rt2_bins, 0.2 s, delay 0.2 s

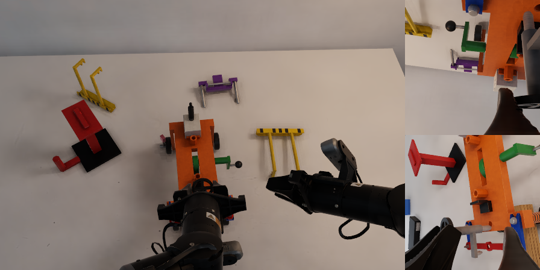R 289 -120 197, 44 70 -57, -9 -60 -80, 26. L 290 17 195, 75 -4 -66, -4 99 -11, 39. Camera 15 26 813, 54 -2 -84, -3 -100 0

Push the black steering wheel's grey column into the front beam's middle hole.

0 130 125 126 121 120 131 187 128 128 128 128 128 128 255
